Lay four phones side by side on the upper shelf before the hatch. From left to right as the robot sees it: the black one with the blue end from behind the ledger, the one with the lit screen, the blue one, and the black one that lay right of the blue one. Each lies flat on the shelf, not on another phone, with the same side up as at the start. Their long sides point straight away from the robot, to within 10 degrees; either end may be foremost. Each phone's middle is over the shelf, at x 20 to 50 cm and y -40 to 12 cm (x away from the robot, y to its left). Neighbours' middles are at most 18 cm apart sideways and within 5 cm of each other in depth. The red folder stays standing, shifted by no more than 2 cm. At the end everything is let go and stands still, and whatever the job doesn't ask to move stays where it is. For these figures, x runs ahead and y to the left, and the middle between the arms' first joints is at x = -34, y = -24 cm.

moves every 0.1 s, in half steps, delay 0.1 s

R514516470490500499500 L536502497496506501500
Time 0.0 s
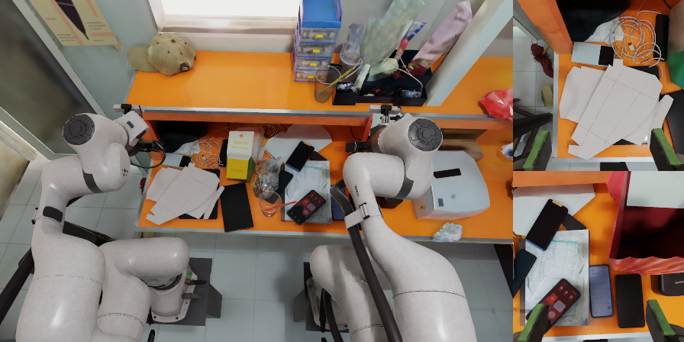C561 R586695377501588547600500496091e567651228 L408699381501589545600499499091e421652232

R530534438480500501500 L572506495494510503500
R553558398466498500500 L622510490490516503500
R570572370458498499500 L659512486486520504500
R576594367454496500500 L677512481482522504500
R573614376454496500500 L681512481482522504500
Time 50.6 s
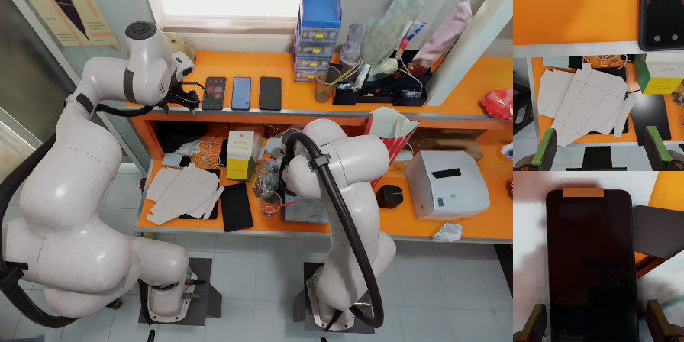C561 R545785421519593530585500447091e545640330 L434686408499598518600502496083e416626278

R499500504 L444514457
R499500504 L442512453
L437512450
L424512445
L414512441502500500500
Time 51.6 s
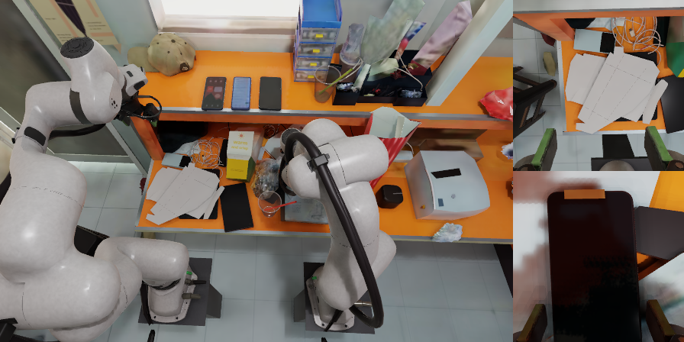C561 R545785422519593530584500446091e545641330 L406685395501598520600500497083e413631262

L427514447
L418512444502502500500
L424512445
L435512450
L450512456
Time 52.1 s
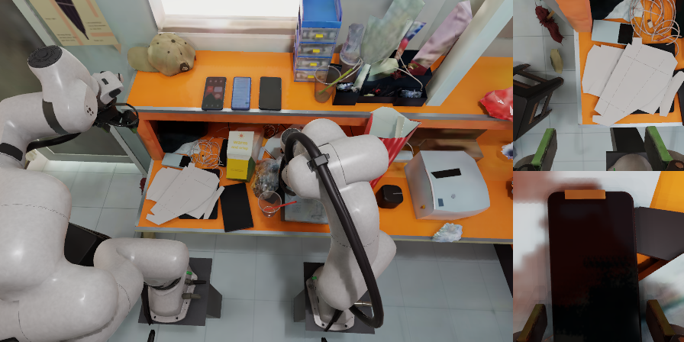C561 R545785422519593530585500447091e545641330 L391685388500598520600500497083e413633257

L469514466
L478514471
L483514474
L483514476
L483514478
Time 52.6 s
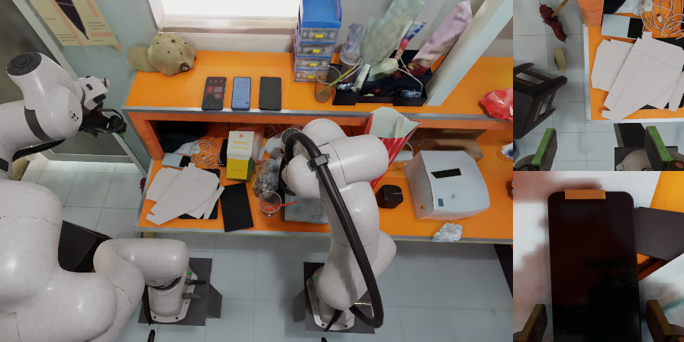C561 R545785422519593530585500447091e545641330 L384685383501598521600500497083e412635254

L485514478
L487512479
L487512479
L489512479
L494512483
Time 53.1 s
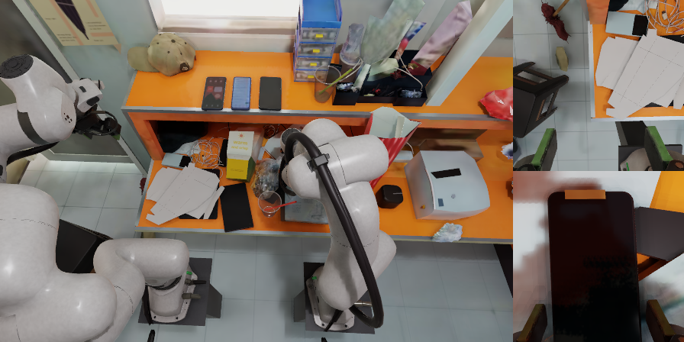C561 R545785422519593530585500447091e545641330 L380685382501598521600500497083e412635253

L498510484
L502510488
L504512487
L504512487
L504512487
L504512487
L504512487
L505510489
L503508492
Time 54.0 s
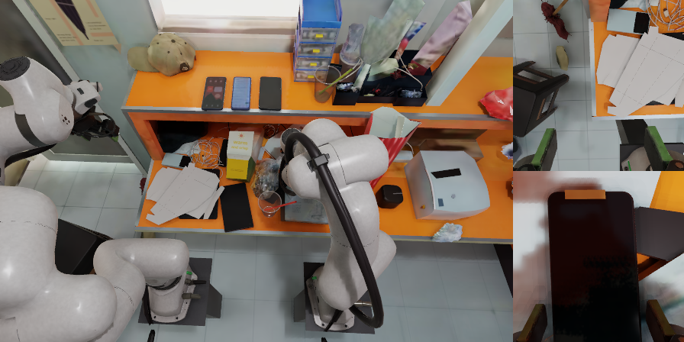C561 R545785422519593530585500447091e545641330 L379686380501598520600500496082e413636253

L503504496
hold
hold
hold
hold
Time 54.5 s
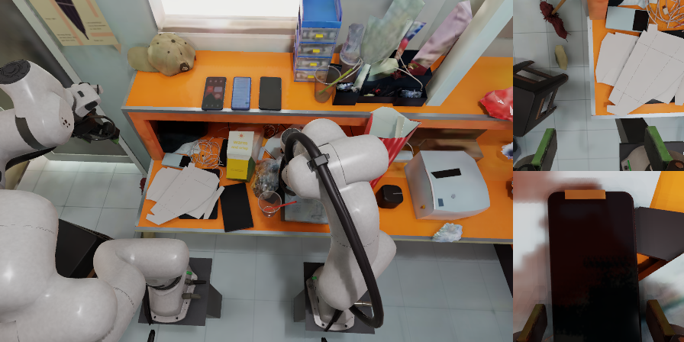C561 R545785422519593530585500447091e545641330 L380686379501598520600500496082e413636252

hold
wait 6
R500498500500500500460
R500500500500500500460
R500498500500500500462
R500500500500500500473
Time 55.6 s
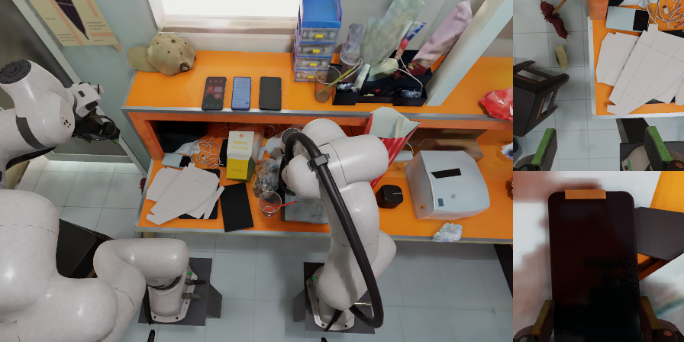C561 R545785422519593530585500447078e545640330 L380686379501598520600500496083e413636252

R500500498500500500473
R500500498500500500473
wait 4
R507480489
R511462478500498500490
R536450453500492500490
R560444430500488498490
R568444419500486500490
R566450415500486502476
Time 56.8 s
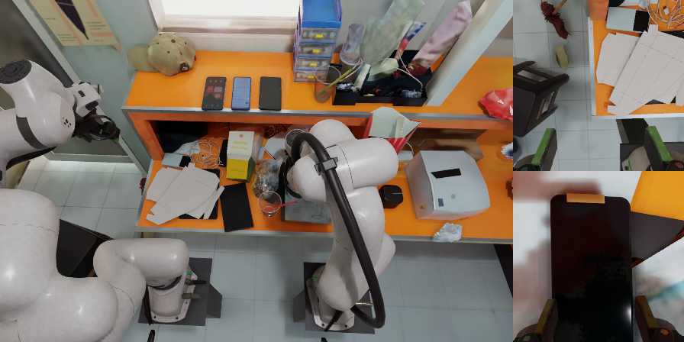C561 R551781417519593531586499450071e548637326 L380686380501598520600500496083e413636252

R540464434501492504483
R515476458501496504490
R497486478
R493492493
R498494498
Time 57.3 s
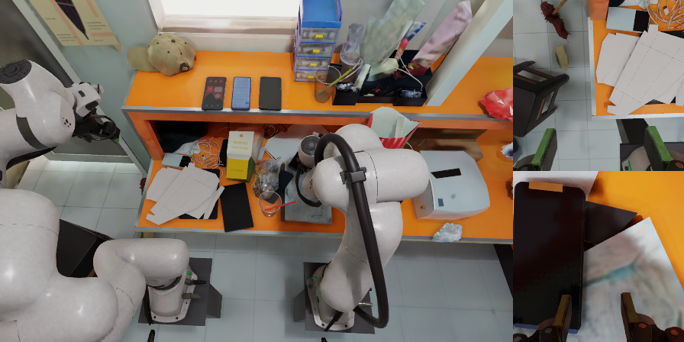C561 R557776408516594531589500454050e557631318 L380686380501598520600500496083e413636252

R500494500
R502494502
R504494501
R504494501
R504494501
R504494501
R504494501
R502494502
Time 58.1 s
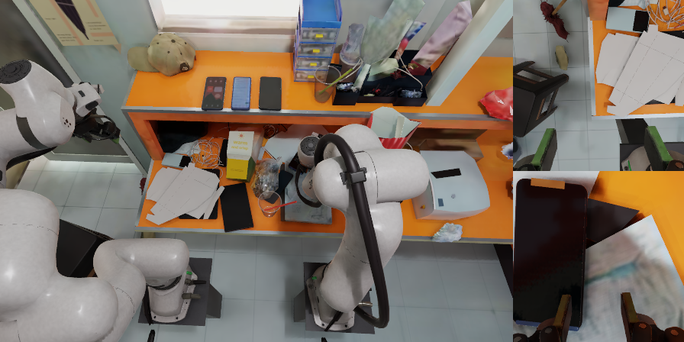C561 R557776408516594531589500455050e557631318 L380686380501598520600500496083e413636252

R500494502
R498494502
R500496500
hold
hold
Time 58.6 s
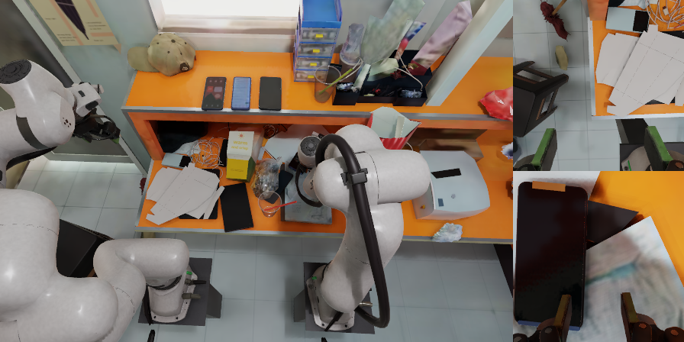C561 R557775408516593532589501454050e557631317 L380686380501598520600500496082e413636252

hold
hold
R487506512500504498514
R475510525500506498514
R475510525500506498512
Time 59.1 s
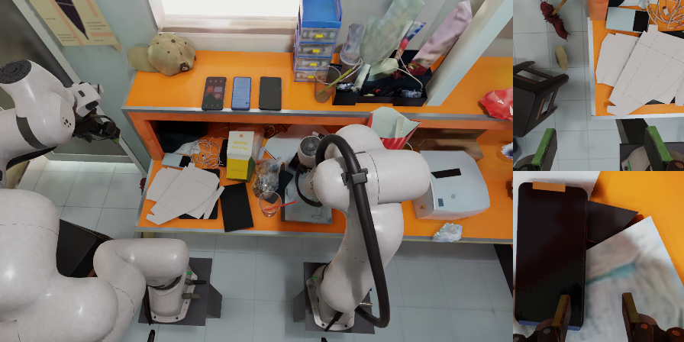C561 R556775408516593532589501454058e557631317 L380686380501598520600500496082e413636252

R472514534498508498516
R476520535498508496514
R479522537497506494512
R488524532497504494500
R492524529497504494513
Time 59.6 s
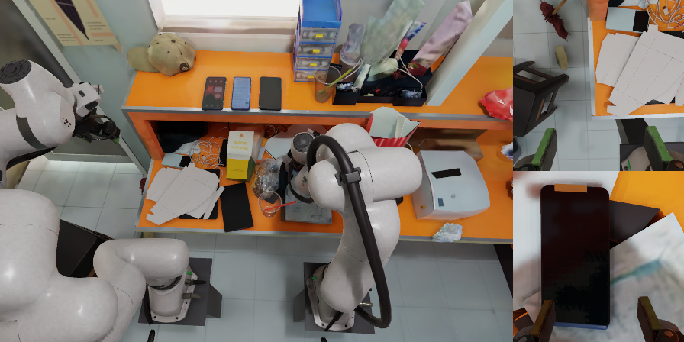C561 R550775412516593532587503450079e554632319 L380686380501598520600500496082e413636252

R493524525497504494513
R493522525498504496510
R491522523498504496500
R491522523496504497500
R491522523496504497500
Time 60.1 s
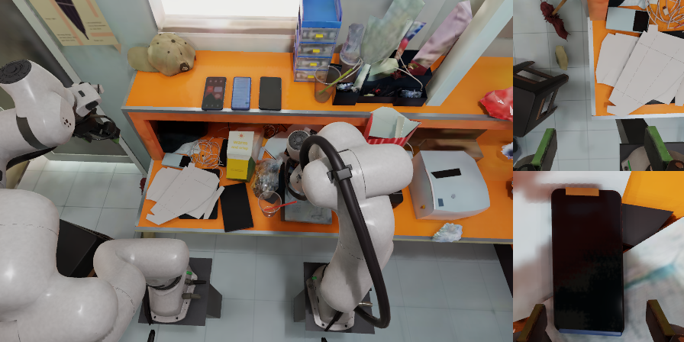C561 R548776415517593532586502449091e552634321 L380686380501598520600500496082e413636252

R494520519496502497500
R500520514
R504520512
R503518510
R503518508
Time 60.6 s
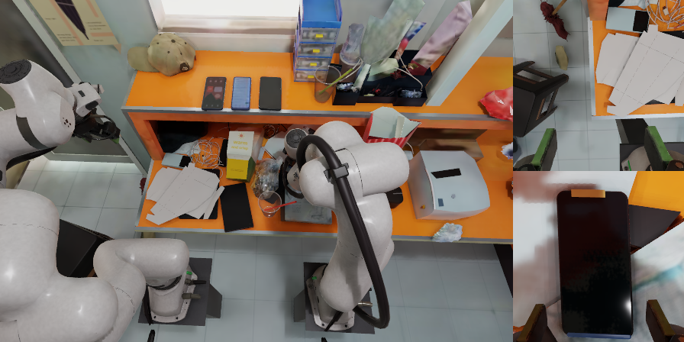C561 R547777416517593532585502447091e550634322 L380686380501598520600500496082e413636252

R503518508
R503518508
R503518508
R503518508
R503518508
R503516508
R501512506
R501506504
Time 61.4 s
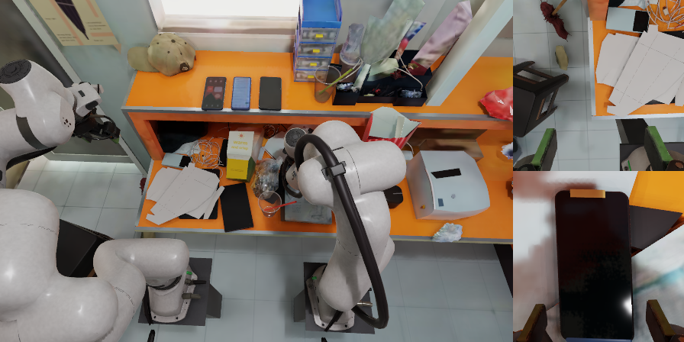C561 R547778417518594530585501447091e550635323 L380686380501598520600500496082e413636252

hold
hold
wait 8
R502502502
R504506503
R505512505
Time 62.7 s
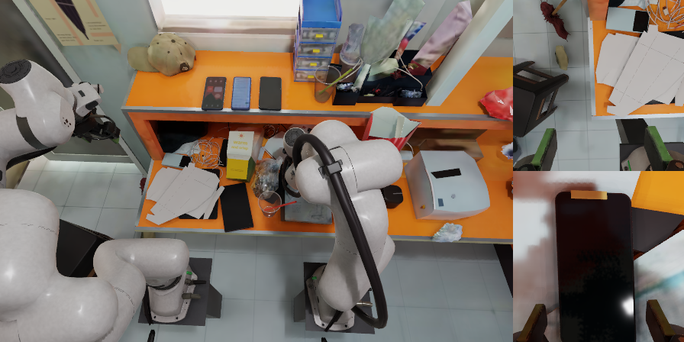C561 R547779418519593530585500448091e549636324 L380686380501598520600500496082e413636252

R503520506
R501524506
R499530506
R497528506
R497530508
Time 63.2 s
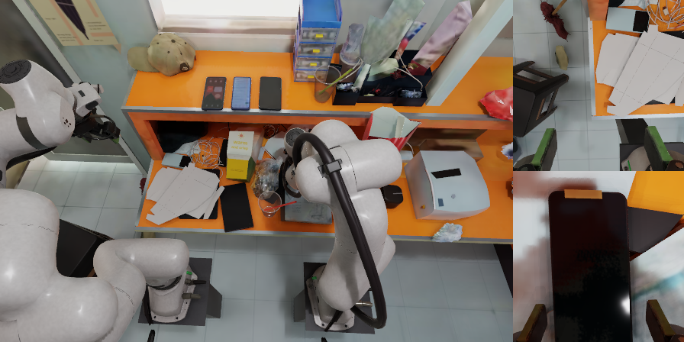C561 R548781417519594529585499447091e549637325 L380686380501598520600500496082e413636252

R496530513
R496528513
R496524513504500501460
R494520513504500501460
R494516513504500501462
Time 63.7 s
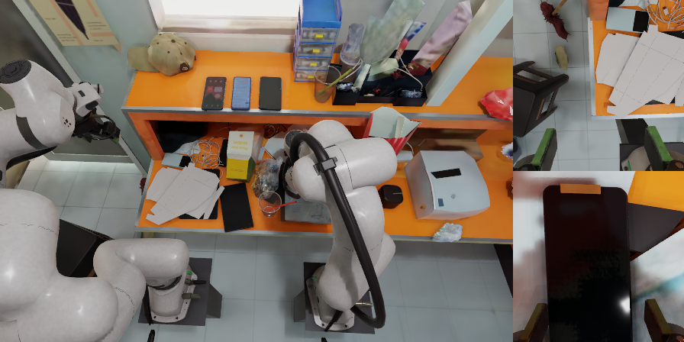C561 R548783417520594529585498448084e547638327 L380686380501598520600500496082e413636252

R497518508504500501473
R500520500502502500483e485512512
R499524496500500500493
R500500500
hold
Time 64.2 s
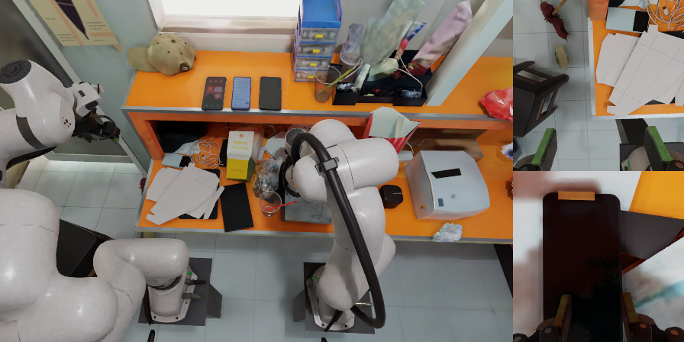C561 R549781419519593530585500447051e548637326 L380686380501598520600500496082e413636252

hold
hold
R500494500
R500488500
R494488503500502500520
R489490506500504502520
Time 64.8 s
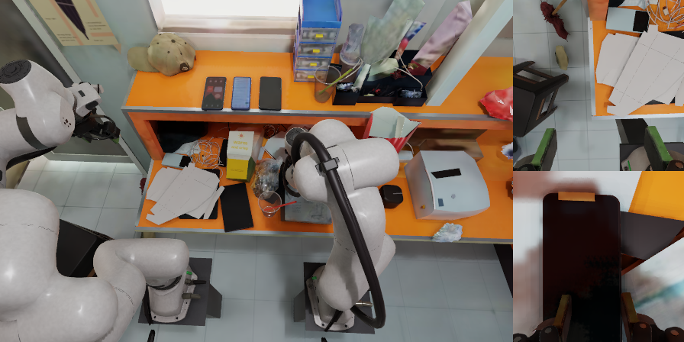C561 R549781419519593530585500447052e548637326 L380686380501598520600500496082e413636252

R487494508498506502517
R485498508498506502528
R485498510498506502520
R489500509498506500518
R493500507500504500508
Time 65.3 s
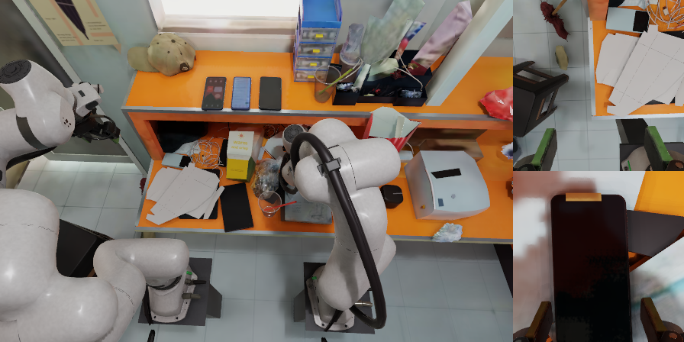C561 R546779420519594529583500445087e548637326 L380686380501598520600500496082e413636252

R497502504
R500504502
R500504502
R500504502
R500504502
R500504502
R500504502
R500504502
R500504502
R500504502
R500504502
R500504502
R500512502
R502518502500498500500
R500522502
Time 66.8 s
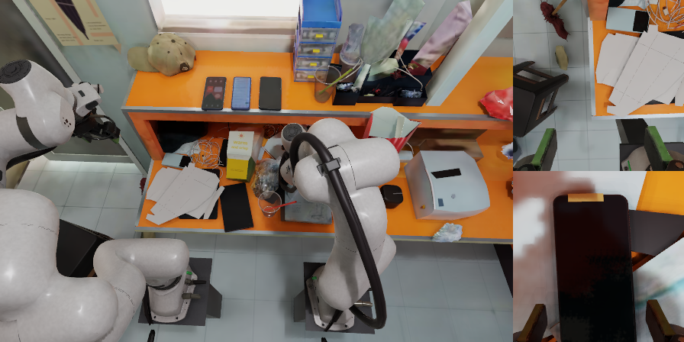C561 R546780421519594528582500443091e548637326 L380686380501598520600500496082e413636252

R499524504
R497522506
R495522507
R495522507
R493520507
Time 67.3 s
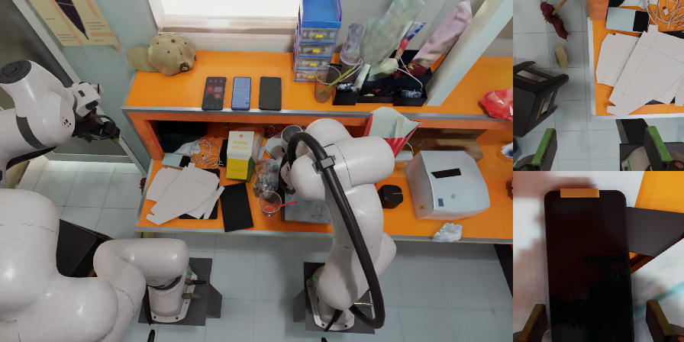C561 R547783420520594527583498444091e546639328 L380686380501598520600500496082e413636252

R493516507
R493510507
R493506507
R493504507
R493502507
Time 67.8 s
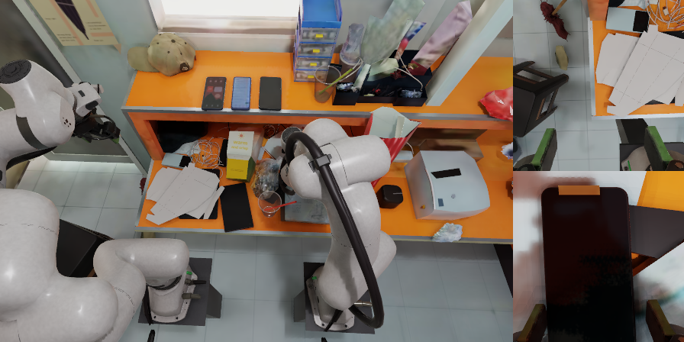C561 R547785420521594527583498444091e545640330 L380686380501598520600500496082e413636252

R493502505
R494502503
R494502503
R494502503
R494502503
R494502503
R496502502
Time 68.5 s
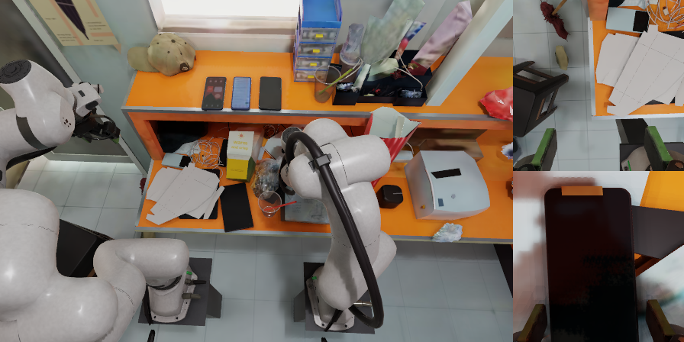C561 R546785421520594528583499444091e545640330 L380686380501598520600500496082e413636252

R496502502
hold
hold
hold
hold
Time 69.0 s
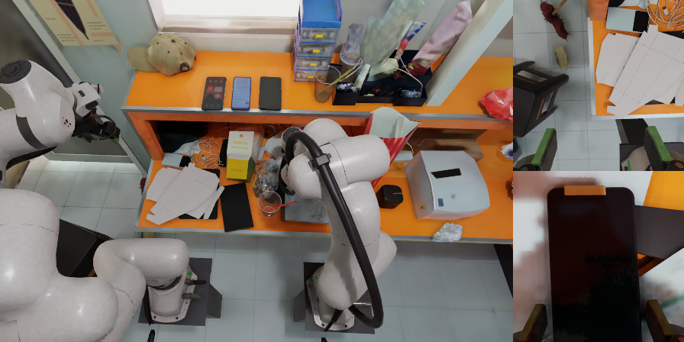C561 R546785421519594528583500444091e545640330 L380686380501598520600500496082e413636252

R500502500
R500504500
R500504500500500500460
R500502500500500500460
R500502500500500500462
R501498496500500500473
R501498496500500500473
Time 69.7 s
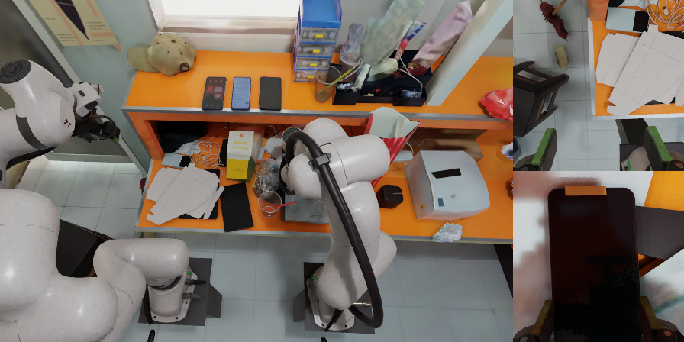C561 R546785421519594529583501444078e545640330 L380686380501598520600500496082e413636252

R501498496500500500473
R501498496
R501498496
R501498496
R501498496
R501498496
R501498496
R501498496
R501498496
R501498496
R501498496
R501498496
R501498496
R499498496
R499498496
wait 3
R501486494
R501474490
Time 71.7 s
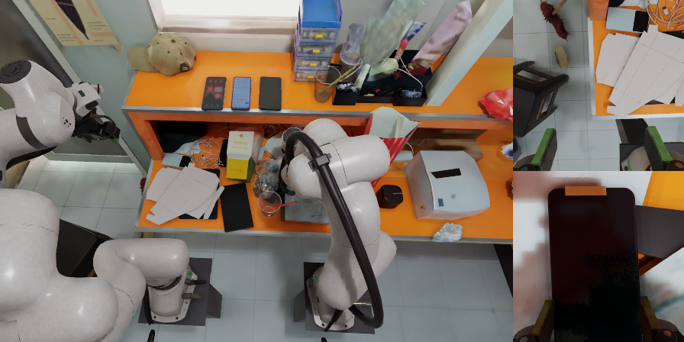C561 R546785421519594529583501444078e545640330 L380686380501598520600500496082e413636252

R513464476500498498490
R527456462500494498490
R537456455500492498490
R539458455500492500490
R533462459500492502490
